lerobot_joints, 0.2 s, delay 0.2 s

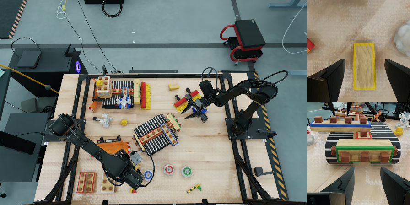R joints -45 94 20 31 -69 -44, 68 -161 78, -48 84 -26, 87 50 1, 30. L joints -36 115 82 -52 -13 -74, -195 118 52, 16 -20 -97, -78 -63 0, 49. Camera -304 19 1016, 43 -1 -90, -1 -100 0
{"right_j1.pos": -45.3, "right_j2.pos": 94.0, "right_j3.pos": 19.9, "right_j4.pos": 30.7, "right_j5.pos": -68.6, "right_j6.pos": -43.6, "right_grip.pos": 38, "left_j1.pos": -35.7, "left_j2.pos": 115.4, "left_j3.pos": 82.3, "left_j4.pos": -52.3, "left_j5.pos": -13.3, "left_j6.pos": -74.1, "left_grip.pos": 61}

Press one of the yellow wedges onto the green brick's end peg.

{"right_j1.pos": -45.3, "right_j2.pos": 94.0, "right_j3.pos": 20.0, "right_j4.pos": 30.7, "right_j5.pos": -68.6, "right_j6.pos": -43.6, "right_grip.pos": 38, "left_j1.pos": -34.5, "left_j2.pos": 118.8, "left_j3.pos": 79.5, "left_j4.pos": -45.9, "left_j5.pos": -13.1, "left_j6.pos": -72.7, "left_grip.pos": 62}
